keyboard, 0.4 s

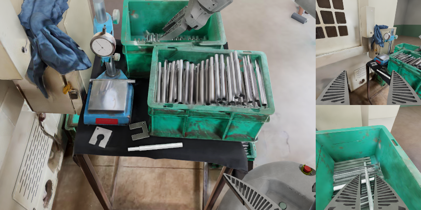R 25 690 717, -59 79 15, 24 0 97, 36. L 84 538 142, -72 37 59, 63 0 78, 119. Camera 765, 0 84 55, 100 0 0

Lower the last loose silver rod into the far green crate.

R> d2 r23 s1 i1 j3
